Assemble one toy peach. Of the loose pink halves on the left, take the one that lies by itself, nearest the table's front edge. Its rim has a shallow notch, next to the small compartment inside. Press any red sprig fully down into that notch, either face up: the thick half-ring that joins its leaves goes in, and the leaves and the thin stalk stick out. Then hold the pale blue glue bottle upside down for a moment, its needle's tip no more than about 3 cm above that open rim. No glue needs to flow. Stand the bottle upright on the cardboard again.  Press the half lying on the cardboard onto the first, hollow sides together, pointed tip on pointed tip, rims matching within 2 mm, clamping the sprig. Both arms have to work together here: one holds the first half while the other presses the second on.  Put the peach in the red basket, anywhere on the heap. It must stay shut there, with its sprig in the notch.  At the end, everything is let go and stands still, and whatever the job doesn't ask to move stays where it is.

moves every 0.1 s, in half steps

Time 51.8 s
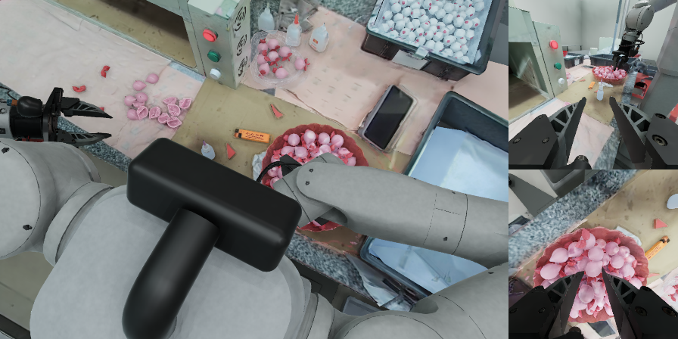C576 R521697286505598518448487584036e590609249 L424677317596527505507493401044e368611252

R498472496
R498444495
R499426494
R499418498
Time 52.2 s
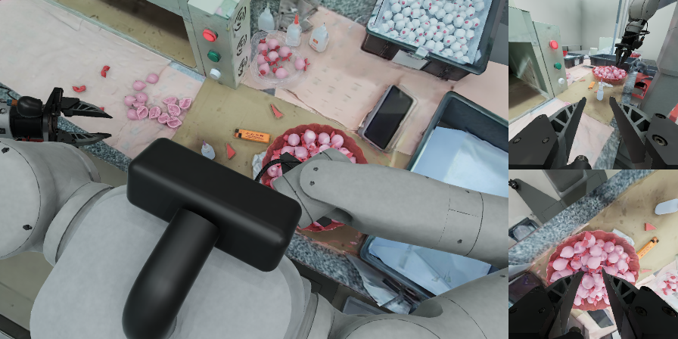C576 R521686284505598517448488584036e591604248 L424677317596527505507493401044e368611252

R500420500
R499440503e501450508
R501458506499500498500e497452512
R502478505
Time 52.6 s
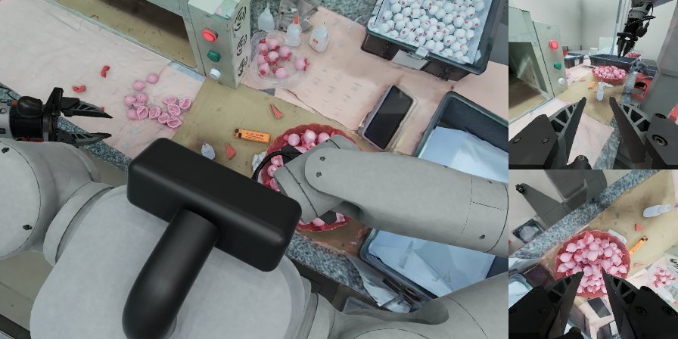C576 R521676284505599516448489585036e591596249 L424677317596527505507493401044e368611252

R502492504
hold
hold
hold
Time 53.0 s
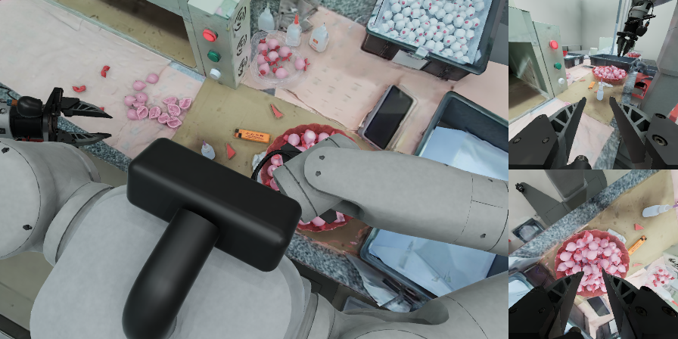C576 R521675284505599516447489584036e591595249 L424677317596527505507493401044e368611252

hold
hold
hold
hold
